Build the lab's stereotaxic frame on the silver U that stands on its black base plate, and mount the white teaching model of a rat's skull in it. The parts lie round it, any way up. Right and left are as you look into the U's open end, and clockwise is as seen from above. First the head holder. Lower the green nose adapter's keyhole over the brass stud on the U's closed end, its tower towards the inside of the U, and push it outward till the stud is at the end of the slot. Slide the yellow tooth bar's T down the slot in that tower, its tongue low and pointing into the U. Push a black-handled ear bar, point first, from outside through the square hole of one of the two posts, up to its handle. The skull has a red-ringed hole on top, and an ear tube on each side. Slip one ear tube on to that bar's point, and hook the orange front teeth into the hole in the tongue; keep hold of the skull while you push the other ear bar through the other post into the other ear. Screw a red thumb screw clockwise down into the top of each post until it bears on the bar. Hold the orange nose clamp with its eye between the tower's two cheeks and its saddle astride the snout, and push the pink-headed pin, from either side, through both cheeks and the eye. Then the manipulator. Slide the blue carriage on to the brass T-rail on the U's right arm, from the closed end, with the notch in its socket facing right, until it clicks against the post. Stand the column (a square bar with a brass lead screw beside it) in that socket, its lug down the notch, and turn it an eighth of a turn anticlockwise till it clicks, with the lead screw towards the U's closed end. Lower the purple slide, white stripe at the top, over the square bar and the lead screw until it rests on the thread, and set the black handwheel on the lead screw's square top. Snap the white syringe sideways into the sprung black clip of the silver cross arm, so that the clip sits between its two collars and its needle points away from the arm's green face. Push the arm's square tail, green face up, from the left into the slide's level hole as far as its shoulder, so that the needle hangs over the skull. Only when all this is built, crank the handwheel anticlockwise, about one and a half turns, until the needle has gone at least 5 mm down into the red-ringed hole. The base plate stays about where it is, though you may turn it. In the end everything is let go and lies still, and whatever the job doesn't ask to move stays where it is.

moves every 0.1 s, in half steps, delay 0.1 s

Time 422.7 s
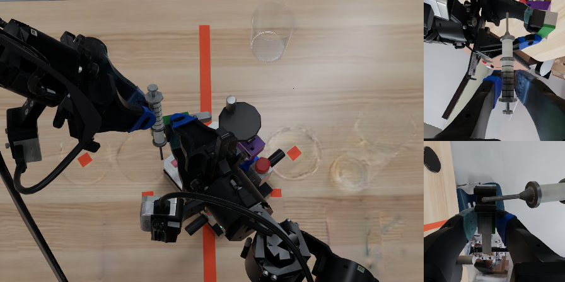C573 R485639302443519580512406531018e563638232 L485623293567573488471540587012e421596253

L507524484504504510490
L505518488504502508490
L506514496
L504514502
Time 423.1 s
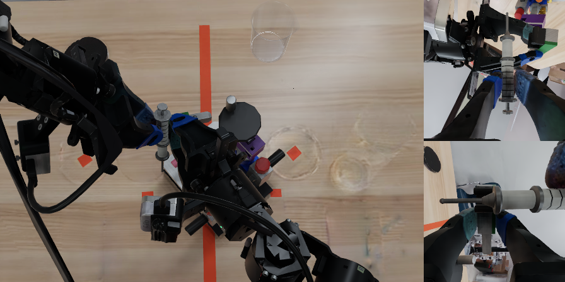C573 R485639302443519580512406531018e563638232 L486627291561579489470535589012e421597253

L504514504500500502490
L504514506
L508512506
L506510504502500500490
